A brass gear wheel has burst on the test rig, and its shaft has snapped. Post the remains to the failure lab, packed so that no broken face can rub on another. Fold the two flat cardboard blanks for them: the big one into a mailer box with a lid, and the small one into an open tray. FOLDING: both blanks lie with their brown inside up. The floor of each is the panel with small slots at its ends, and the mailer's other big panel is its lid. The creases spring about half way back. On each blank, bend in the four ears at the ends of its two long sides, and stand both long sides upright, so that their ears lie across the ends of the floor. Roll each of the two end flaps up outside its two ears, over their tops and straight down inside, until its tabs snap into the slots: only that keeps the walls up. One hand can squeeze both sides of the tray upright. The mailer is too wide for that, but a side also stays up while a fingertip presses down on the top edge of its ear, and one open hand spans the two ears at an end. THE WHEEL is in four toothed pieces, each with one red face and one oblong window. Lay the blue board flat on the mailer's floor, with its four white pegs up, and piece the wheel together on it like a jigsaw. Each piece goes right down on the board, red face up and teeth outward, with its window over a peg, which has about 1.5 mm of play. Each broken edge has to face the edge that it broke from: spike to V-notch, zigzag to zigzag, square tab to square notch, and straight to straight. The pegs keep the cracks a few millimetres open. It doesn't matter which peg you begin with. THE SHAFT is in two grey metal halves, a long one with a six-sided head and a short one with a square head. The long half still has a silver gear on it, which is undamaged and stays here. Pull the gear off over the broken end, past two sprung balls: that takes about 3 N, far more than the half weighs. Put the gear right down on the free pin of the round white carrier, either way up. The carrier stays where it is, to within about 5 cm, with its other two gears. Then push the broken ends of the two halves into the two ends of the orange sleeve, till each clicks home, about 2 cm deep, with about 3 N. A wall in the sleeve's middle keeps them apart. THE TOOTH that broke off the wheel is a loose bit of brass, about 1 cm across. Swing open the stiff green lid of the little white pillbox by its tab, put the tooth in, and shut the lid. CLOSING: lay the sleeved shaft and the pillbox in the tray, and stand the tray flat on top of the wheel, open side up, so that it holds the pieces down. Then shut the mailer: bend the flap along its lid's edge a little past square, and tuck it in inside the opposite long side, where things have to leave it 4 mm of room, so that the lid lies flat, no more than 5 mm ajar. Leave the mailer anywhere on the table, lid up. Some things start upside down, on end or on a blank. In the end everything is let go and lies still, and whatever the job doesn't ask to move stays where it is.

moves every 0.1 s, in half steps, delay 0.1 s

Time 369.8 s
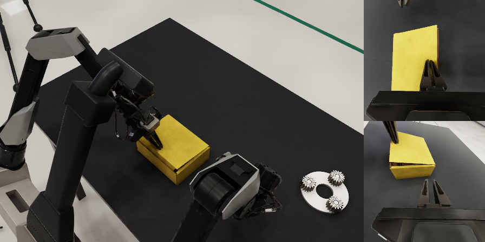C549 R526720397461537584586482548013 L485719412558573463430521432000

L496526498
L498516498
L498508500
L498502500
